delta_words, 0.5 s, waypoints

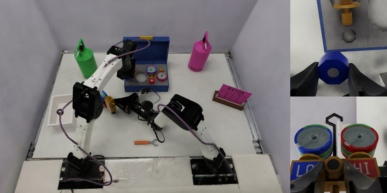R -145 853 492, -80 0 61, 0 100 1, 22. L -96 808 617, 1 92 40, 100 2 -7, 32. Camera 939, 0 85 52, 100 0 0

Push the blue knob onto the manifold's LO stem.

R down 2 away 1 tipaway 0 close 22 L left 69 up 78 near 139 cw 35 tipright 2 close 32
